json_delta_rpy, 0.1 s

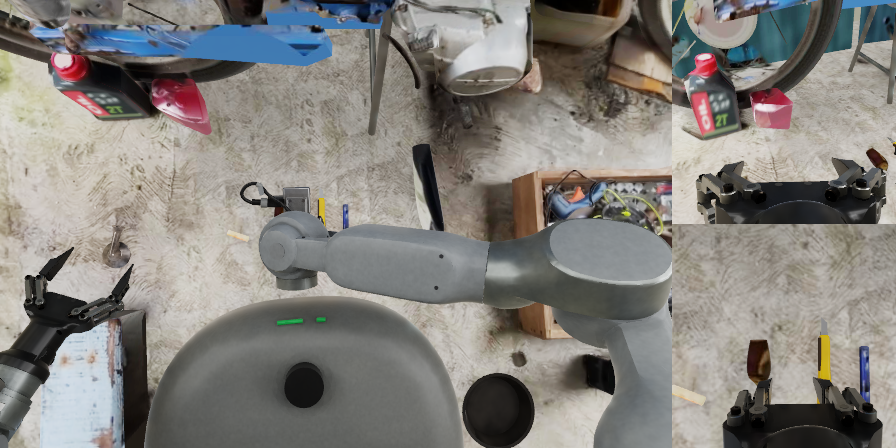R 368 13 65, 19 -1 -98, 4 -100 1, 46. L 298 328 240, 77 -24 -59, -29 -96 2, 97. Camera 305 0 894, 7 -8 -99, -1 -100 7

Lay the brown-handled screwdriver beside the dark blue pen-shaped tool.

{"right": {"position": {"x": -0.7, "y": 10.0, "z": 5.9}, "rotation": {"roll": 0.3, "pitch": -1.6, "yaw": 0.3}}}
